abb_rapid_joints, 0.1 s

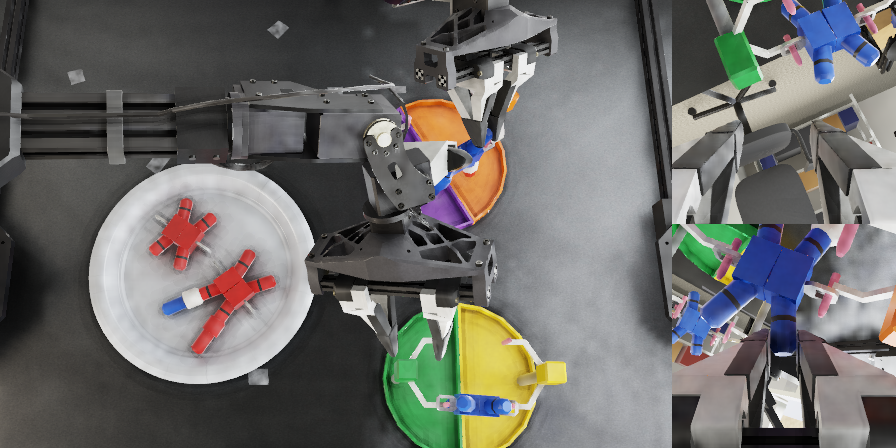R joints -41 19 6 29 99 7, 131 -152 143, -70 -8 -71, 46 -81 -37, 14. L joints 6 30 -17 -45 73 -55, -87 -71 177, -66 -20 -72, -14 -91 39, 37. Camera -160 2 802, 28 0 -96, 0 -100 0
T_ROB_R: MoveAbsJ [-40.7,19.4,5.9,29.0,98.6,7.1], vmax, fine, tool0;
T_ROB_R: g_MoveTo 13.6;
T_ROB_L: MoveAbsJ [5.8,30.5,-16.7,-45.1,73.3,-55.0], vmax, fine, tool0;
T_ROB_L: g_MoveTo 36.6;

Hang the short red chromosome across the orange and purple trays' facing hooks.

T_ROB_R: MoveAbsJ [-41.2,19.7,6.4,29.2,98.4,6.8], vmax, fine, tool0;
T_ROB_R: g_MoveTo 0.0;
T_ROB_L: MoveAbsJ [5.5,21.6,-10.1,-38.2,71.9,-54.0], vmax, fine, tool0;
T_ROB_L: g_MoveTo 36.8;
